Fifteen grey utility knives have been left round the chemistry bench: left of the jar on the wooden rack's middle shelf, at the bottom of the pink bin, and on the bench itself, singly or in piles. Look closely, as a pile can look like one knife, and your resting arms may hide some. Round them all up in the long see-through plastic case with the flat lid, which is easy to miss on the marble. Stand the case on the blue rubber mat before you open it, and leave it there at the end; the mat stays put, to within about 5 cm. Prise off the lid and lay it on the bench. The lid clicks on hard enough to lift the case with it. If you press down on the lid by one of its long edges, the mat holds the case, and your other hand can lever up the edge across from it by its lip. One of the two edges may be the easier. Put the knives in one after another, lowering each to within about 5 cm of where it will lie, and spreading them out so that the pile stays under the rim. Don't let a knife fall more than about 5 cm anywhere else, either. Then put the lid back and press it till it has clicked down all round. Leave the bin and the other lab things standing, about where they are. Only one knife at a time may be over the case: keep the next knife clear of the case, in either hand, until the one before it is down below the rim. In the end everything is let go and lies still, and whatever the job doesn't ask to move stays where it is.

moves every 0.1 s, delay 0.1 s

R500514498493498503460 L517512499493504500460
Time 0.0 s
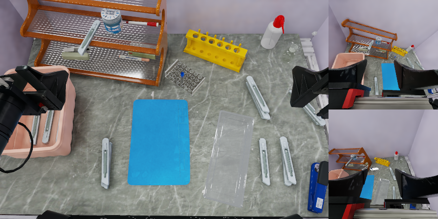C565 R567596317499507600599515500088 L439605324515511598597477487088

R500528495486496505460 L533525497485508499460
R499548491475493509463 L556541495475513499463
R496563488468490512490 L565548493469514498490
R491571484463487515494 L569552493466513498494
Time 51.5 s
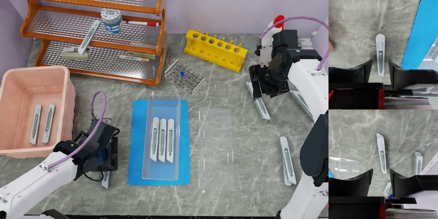C565 R579694356497595530599498516053 L447710303499594535600501498053

R495511508504492503500
R494508504503494504500
R494507501501495503500
R494507499500496504500
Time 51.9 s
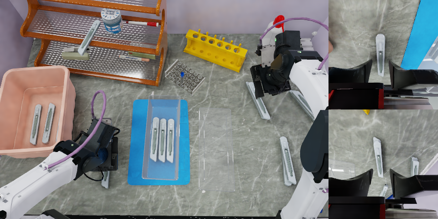C565 R582697359496594533598497521053 L447710303499594535600501498053

R495507498500496503500
R495507498500497503500
R497506498500498502500
R498502500
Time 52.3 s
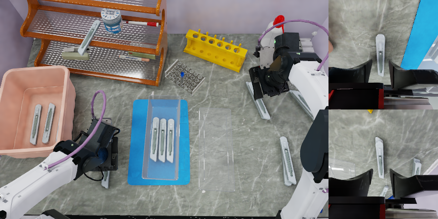C565 R581699358493594532597499523053 L447710303499594535600501498053

hold
hold
hold
hold
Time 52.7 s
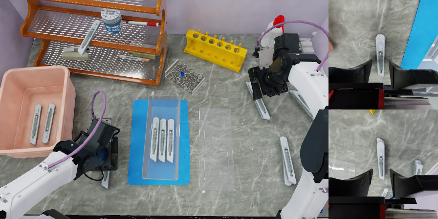C565 R580699359492594533597500524053 L447710303499594535600501498053

hold
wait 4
R501505500 L500500499500500500460
R501511499 L500499499500500500460
R501516500 L500500499500500500460
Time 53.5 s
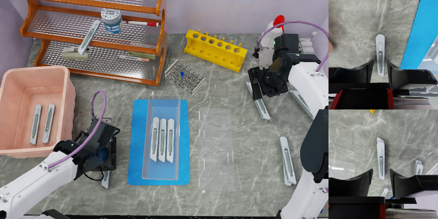C565 R580700358492594533597500524053 L447710303499594535600501498033

R501518501 L499500499500500500478
R501512504 L499500499500500500478
R501509505 L499500499500500500478
R500506504 L500482500
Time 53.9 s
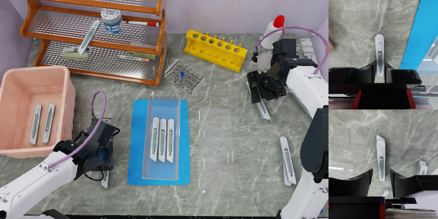C565 R580704358492594533597500524053 L447710303499594535600501498022

R500506503 L501464500
R500506502 L515445506
R501506501 L527436511500500498490
R501506501 L545453513498501499490
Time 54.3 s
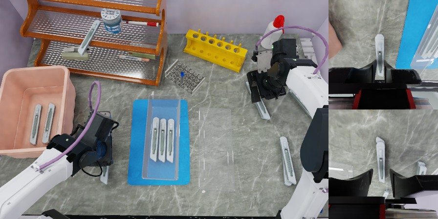C565 R580704358492594534597500524053 L450698307501592538600499498022

R500504500 L554474514495501499490
L560495515493500501490
L564501519493499500490
L567497525497498499490
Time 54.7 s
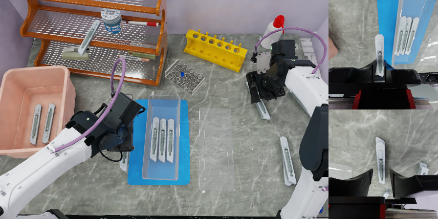C565 R580705358492594533597500524053 L469687313505593537600497493022

L569494529499498497490
L562507525499498498490
L554520520498498498490
L535540510498498500490
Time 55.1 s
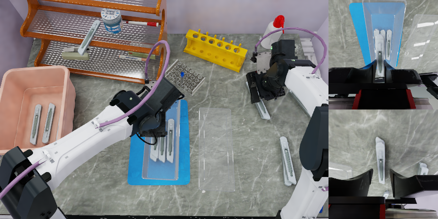C565 R580705358492594533597500524053 L489685321509592537599494492022

L522551505
L516545503
L514540502
L510529502
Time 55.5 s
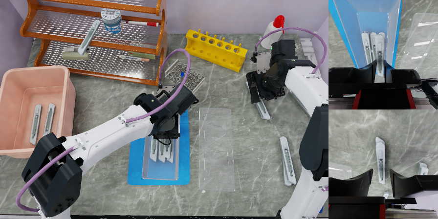C565 R580705358492594533597500524053 L498697323508594534600494493022

L507520501
L502514500
L500512499
L498512498
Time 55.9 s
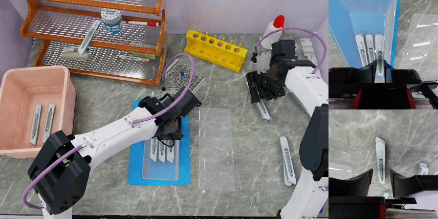C565 R580705358492594533597500524053 L501700324509593536600493494022

L498513497
L498511497
L499508498
L500504499
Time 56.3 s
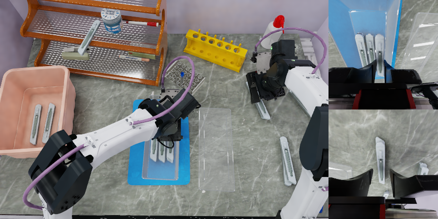C565 R580705358492594533597500524053 L500703323508593536600494494022

hold
hold
hold
hold
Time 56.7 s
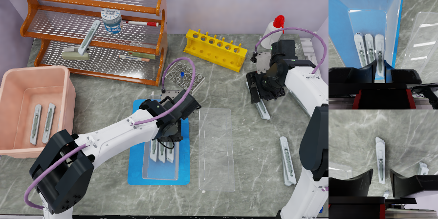C565 R580705358492594533597500524053 L501703323508593536600494494022

R500499500500500500460 L500500500499500500514
R500499500500500500460 L500500500499500500505
R500499500500500500460 L500500500499500500505
R500499500500500500479
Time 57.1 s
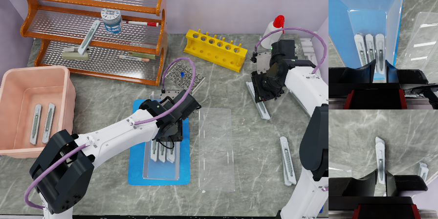C565 R580705358492594533597500524022 L500703323508593536600494494029

R500499500500500500479
R500499500500500500479
hold
L496481500
L492463500
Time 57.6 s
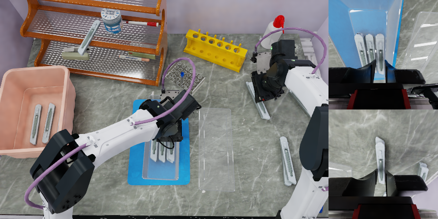C565 R580705358492594533597500524022 L500704323507593536600494494027

L481444505502502500527
L473428512505503499527
R498480499 L452429523510505498520
R495461498500501500490 L437437532513506498500
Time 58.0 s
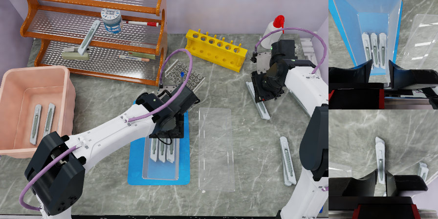C565 R580705358492594533597500524022 L497694324507593536600495494053

R476447489500503500490 L427450535515509500500
R457436484502505501490 L425464534515511502500
R436446473503506501490 L430471535516513502500
R425460468502508501490 L434470538517514501500
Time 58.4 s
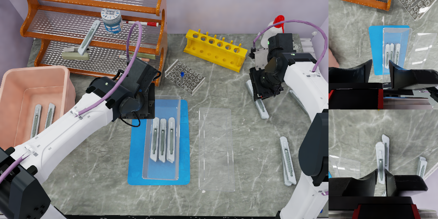C565 R577698356493595531597500523022 L478680335508589545600494493054

R424477465501511501490 L436466541519515500500
R427492460498513500490 L437463542521515500500
R430498459497515500490 L438462542521516500500
R431496461498516500490 L439462541521516501500
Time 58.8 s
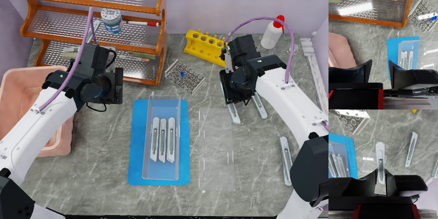C565 R547687346493594533598501520022 L453674348511582556599496487054

R431492463500517500490 L441463544521516501500
R431490465501517500490 L443460549523516501500
R430487469502517500490 L456460560523516500500
R428489472502517500490 L467466570521515501500
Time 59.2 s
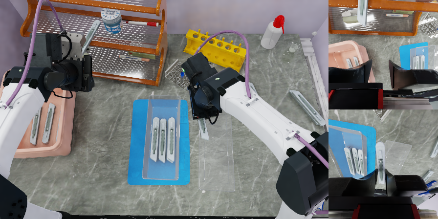C565 R522686334495595532599501512022 L433668360515575565598498480054

R432502473500516499490 L486477573516513501500
R436512471499516497490 L498485570512511501500
R460532480499514497490 L504487559510509500500
R479546491500511497490 L506486549509507500500
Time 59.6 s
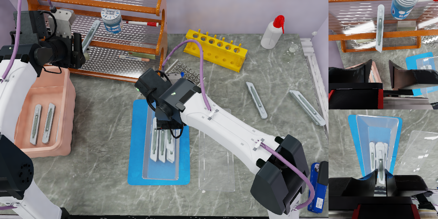C565 R498685325496594533600503504022 L427666380520568571596500473054

R498548500501509497490 L506485529507505500500
R503545509502507498490 L506484515506505500500
R500531512503505499490 L505485505505504500500
R499519512504503500490 L505485503505504500500
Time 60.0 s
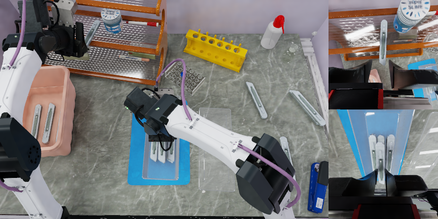C565 R495697320500595531600500498022 L427666389521566572596501472054

R499510511504503500490 L505484503505504500500
R502509509503502499490 L505485503505504500500
R503507508502502498490 L504485503505504500500
R504507507502502498490 L503486503504503500500
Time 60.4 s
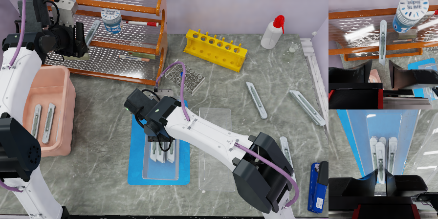C565 R493699321499595533600502497022 L427666389522566572596501471054

R504507506501502497490 L502487503504502500500
R503507504 L501490502503501501500
R502506501 L501495500
L500496499
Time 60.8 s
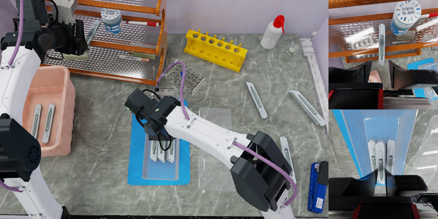C565 R495700323502594534600500495022 L428664390524564573595501468054

R499497500 L500496499
R499496500 L499496500
R499497500 L499496499
R499497500 L499496499
R499497500 L499497500
R499497500
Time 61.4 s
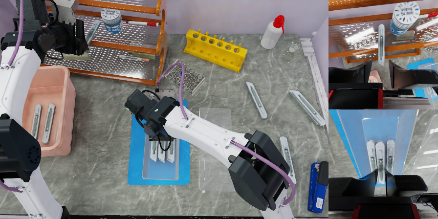C565 R495701323502594534600499495022 L428663390524563574595502468054

R499497500
R499497500 L499502500
R499497500 L499502500
R499497500 L499502500
R499497500 L499502500
R499497500 L499502500
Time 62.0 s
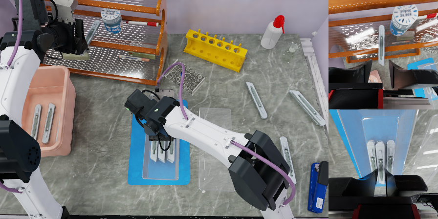C565 R495701323502594534600499495022 L428662390524563574595502468054

R499498500 L499502500
L500502500
L500502500
L500502500
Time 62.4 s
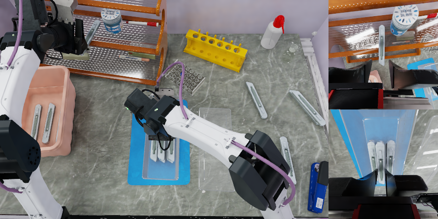C565 R495700323502594534600499495022 L428662390523563574595502468054

L500502500
R500500499500500501514 L501507502
R500500499500500501506 L502511505
R500481499500500501505 L503516507
R500461499 L504522509498499499500
R521455509500498500526 L503527509497499499500
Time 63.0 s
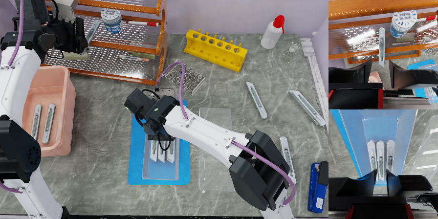C565 R495699323502594534600499495028 L429661391523561576595504468054

R542458519500495500526 L503532509496499498500
R569478525499493498519 L502533507495499498500
R582493530498491498500 L501533504494498498500
R582506530498488498500 L501529502494498498500
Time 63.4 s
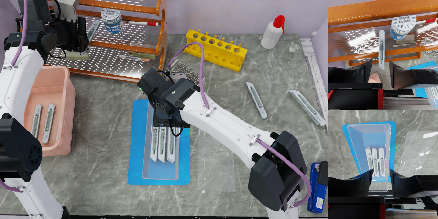C565 R507688330502594535600500494053 L429662393523559577595505468054

R573510532499485500500 L501526502495499498500
R567510534500483501500 L501525502495499498500
R565508535502482502500 L501525501494499498500
R565507536502482503500 L501524500494499498500
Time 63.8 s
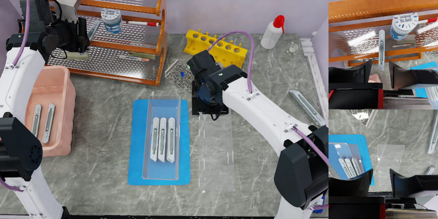C565 R534690340503595531600497499053 L429664394523560577595504469054

R566507536503482503500 L501518499495499499500
R566507537503482502500 L501508499
R566509537502482502500 L500500499
R562517537501482502500 L500497499
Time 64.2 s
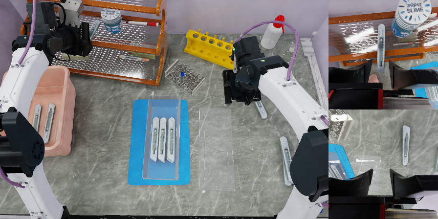C565 R556691349500595532600498506053 L430670394523563574595502469054

R559524540501482502500 L500497499
R539532529501484502500 L500497499
R520536520502486502500 L500497499
R501526513502488503500 L500497499
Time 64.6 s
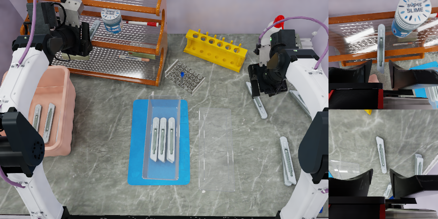C565 R581697358498595531599498515053 L430670394523563574595502469054

R491518509503490503500 L500497499
R491515504501493503500 L499496500
R492514502500495503500 L500496500
R492514500499496503500 L500496501
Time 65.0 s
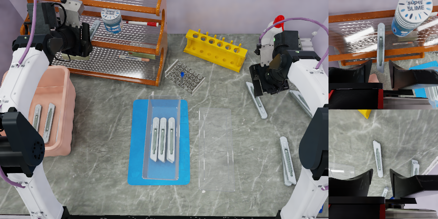C565 R582699361496594534598497520053 L430671393523564573595501470054

R491514499499496503500 L500495501
R492514499499497503500 L500495501
R494511498499498502500 L499495501
R496505500 L500495501
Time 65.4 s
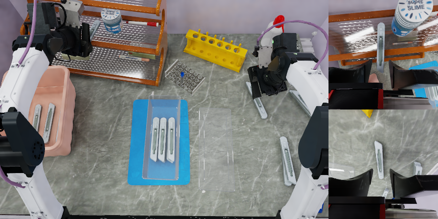C565 R581702361493594533597499522053 L430671393523564573595501470054

R498500501 L500495501
R500498501 L500496501
R500498500 L500497501
R501498499
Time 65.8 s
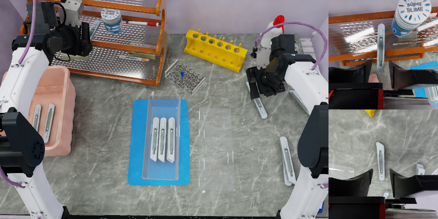C565 R580703361492594533597500523053 L430670394523564574595502470054

R501498499
R501498499
R501498499
R501498499
R501498499
hold
R500505499 L500500499500500500460
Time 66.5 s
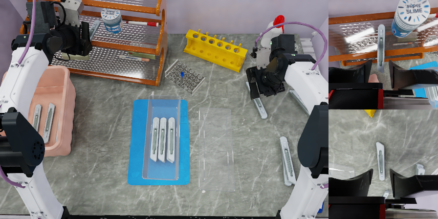C565 R580703361492594533597500523053 L430670394523563574595502470054

R500511499 L500500500500500500460
R500516498 L500500499500500500460
R500518501500499500500 L500500499500500500478
R500514503 L500500499500500500478
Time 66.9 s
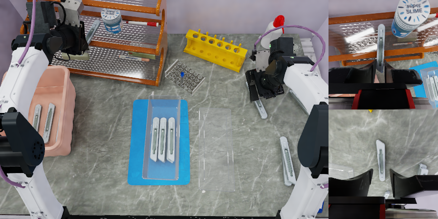C565 R580706360492594532597500523053 L430670394523563574595502470023

R500509505 L500500499500500500478
R500508504 L499492494
R500507502 L498484488
R500507502 L494482464
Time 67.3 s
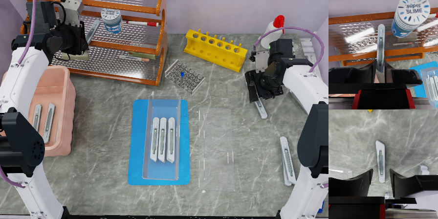C565 R580707360492594533597500524053 L430669394523564574595502470023

R500507501 L491481442
R500507501 L496486424
R500504500 L502488422504499499490
L518498434505497498490
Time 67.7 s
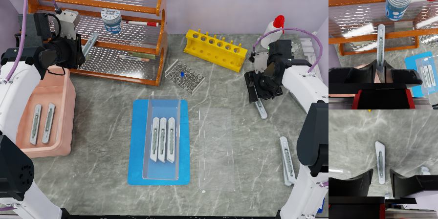C565 R580708360492594532597500524053 L430666375523566571595500469023

L534509445504495496490
L549517457502493495490
L562521462501492494490
L561521464501489493490
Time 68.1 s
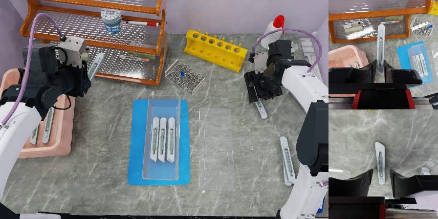C565 R580709361492594532597500524053 L440667354524565572595499469023

L557520465502487493490
L555519465503485493490
L554518466503483493490
L554519466502483493490
